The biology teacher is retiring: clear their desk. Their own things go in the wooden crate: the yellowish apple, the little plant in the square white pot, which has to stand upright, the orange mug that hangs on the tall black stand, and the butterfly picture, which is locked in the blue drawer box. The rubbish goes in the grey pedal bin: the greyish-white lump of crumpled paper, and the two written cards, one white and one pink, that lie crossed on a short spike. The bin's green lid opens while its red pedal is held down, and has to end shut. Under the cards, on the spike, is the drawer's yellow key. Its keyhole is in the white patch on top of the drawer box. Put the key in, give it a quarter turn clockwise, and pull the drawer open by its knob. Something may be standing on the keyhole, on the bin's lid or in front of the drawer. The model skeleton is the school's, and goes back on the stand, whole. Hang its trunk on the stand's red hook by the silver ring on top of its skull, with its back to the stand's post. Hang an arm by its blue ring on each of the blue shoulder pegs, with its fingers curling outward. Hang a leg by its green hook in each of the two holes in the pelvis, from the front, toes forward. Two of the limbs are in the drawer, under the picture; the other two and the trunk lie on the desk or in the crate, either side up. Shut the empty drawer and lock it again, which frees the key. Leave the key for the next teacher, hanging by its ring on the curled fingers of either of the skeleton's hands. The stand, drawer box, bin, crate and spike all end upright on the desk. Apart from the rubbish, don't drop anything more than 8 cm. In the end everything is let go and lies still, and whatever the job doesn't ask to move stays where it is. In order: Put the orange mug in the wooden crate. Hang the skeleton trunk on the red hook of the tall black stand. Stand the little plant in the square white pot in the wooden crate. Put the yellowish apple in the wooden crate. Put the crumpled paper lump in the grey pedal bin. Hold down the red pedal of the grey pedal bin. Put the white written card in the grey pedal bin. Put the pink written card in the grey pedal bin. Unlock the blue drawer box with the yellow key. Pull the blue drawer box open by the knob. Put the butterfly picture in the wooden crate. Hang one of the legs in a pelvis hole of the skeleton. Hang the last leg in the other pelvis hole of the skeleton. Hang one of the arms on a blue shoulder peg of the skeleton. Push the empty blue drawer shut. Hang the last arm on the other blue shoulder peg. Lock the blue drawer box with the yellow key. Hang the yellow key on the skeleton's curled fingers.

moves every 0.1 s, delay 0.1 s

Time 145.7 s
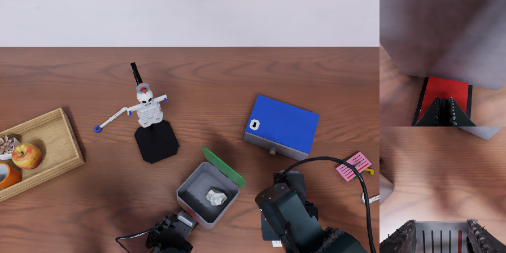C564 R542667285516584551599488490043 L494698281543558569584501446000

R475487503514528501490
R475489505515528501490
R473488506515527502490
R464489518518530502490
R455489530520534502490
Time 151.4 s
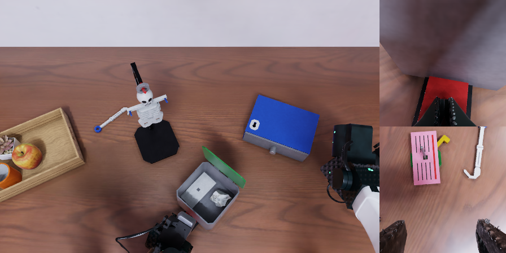C564 R594676305547586521545497411060 L494698281543558569584501446000

R516513529500492504500
R512512521502494504500
R506507516503495503500
R504506512503496503500
R500503508502496503500
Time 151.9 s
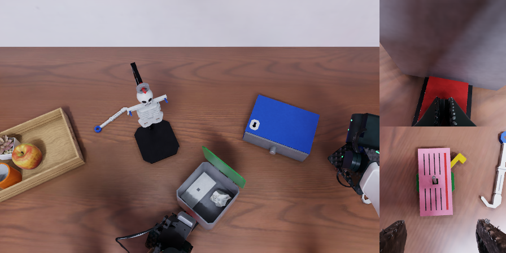C564 R601683311544587522548498412060 L494698281543558569584501446000

R498501505501497502500
R497499504501497502500
R497499504501497502500
R497498504501497502500
R497498504501497502500
R498498504501497501500
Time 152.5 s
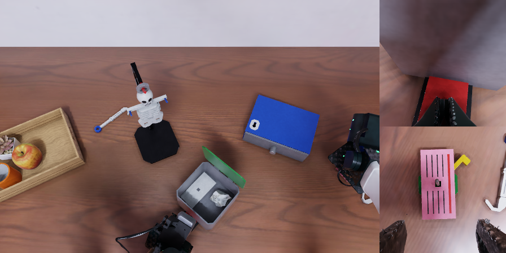C564 R600684312542588522549499413060 L494698281543558569584501446000

R499498503
R499497502
R500497502
R500497501
R501497501
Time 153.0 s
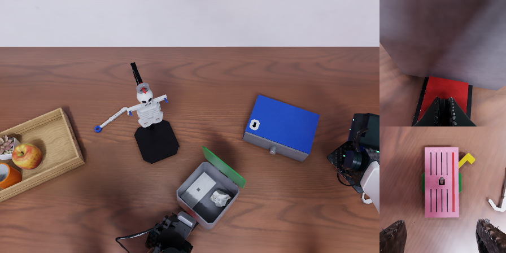C564 R600684312541588523551499414060 L494698281543558569584501446000

R501497501
R501497501
R500497501
R500497501
R500498501
R500498501
R502507499499501500500
R503517498498500501500
R505525498
R505534495495500501500
R503538494495500502500
R503536495495500502500
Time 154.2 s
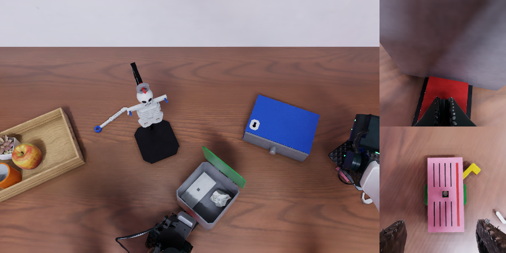C564 R603689315542587526550502413060 L494698281543558569584501446000

R502532495496499502500
R501529494496499502500
R499524493495499502500
R498521493495499502500
R497518493496499502500
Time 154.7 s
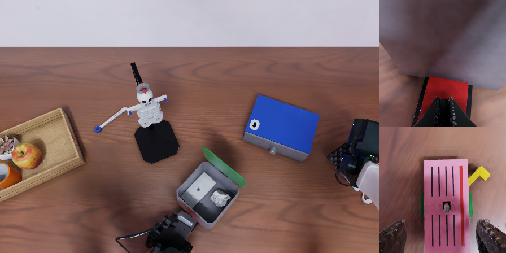C564 R605694316543586527550503413060 L494698281543558569584501446000

R497516492496499502500
R497516491495500502500
R497516491495500502500
R497515491495500502500
R497515491495500502500
R497512493496500501500
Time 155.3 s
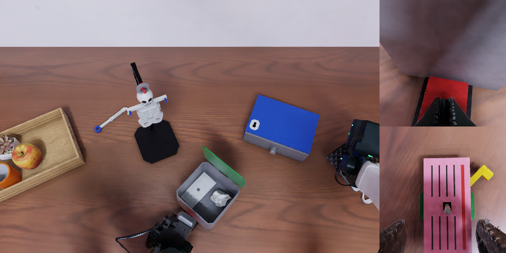C564 R605697315542587525550501413060 L494698281543558569584501446000

R498508495
R499503498
hold
hold
hold
R500500500500500500473
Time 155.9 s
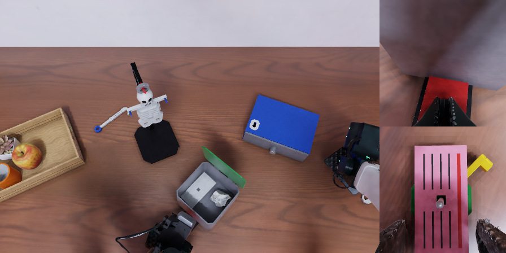C564 R604698315541588524550500413060 L494698281543558569584501446000

R500500500500500500473
R500500500500500500487
R500500500500500500491
R500500500500500500491
R500500500500500500491
R502487506503500499490
R504474512505500498490
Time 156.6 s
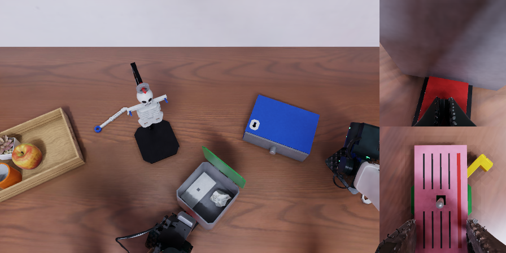C564 R604698315541588524550500413043 L494698281543558569584501446000

R504469512506500498490
R504464513507500498490
R505460514508500498490
R504460515508500498490
R504459515508500498490
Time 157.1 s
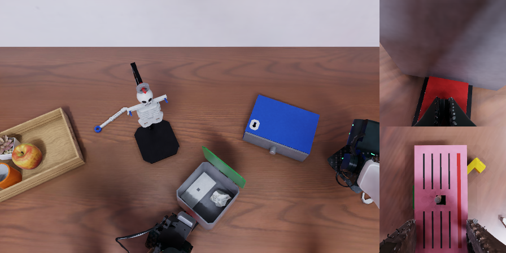C564 R604693314541588523550499413043 L494698281543558569584501446000

R504459514508500498490
R503458512507500498490
R502458511507500498490
R501468507504500499490
R500478502502500499490
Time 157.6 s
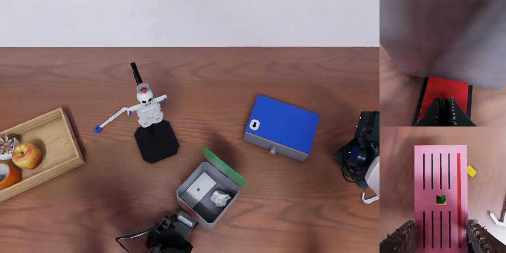C564 R604685313540589521550498413043 L494698281543558569584501446000

R500482503
R502482506505500498490
R502481508506500498490
R502481508506500498490
R502481508506500498490
R502481508506500498490
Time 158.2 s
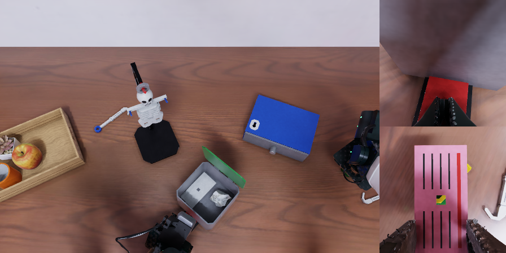C564 R604685313540589521550498413043 L494698281543558569584501446000

R502483508505500498490
R502488507503500499490
R501494504
hold
hold
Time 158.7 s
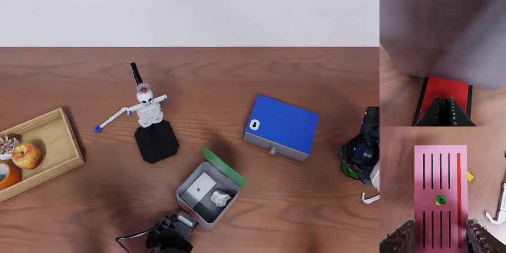C564 R604681315541588524550500413043 L494698281543558569584501446000

hold
R494500484500499503490
R488501468499498505490
R478504450498495510490
R470512439496492514490
R461512438496489516490
